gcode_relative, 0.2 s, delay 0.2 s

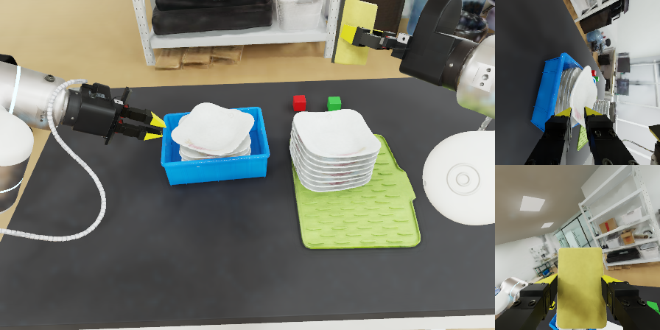R 708 -159 347, 76 64 -10, 56 -72 -41, 56. L 753 222 126, 25 -81 -53, 18 -50 85, 17. Camera 91 32 686, 70 0 -71, -3 -100 -3

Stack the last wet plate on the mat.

T1 G91 G1 X0.0 Y0.0 Z0.0 A0.0 B0.0 C0.0 S15.3
T2 G91 G1 X2.9 Y-1.1 Z-3.4 A0.0 B0.0 C0.0 S16.3
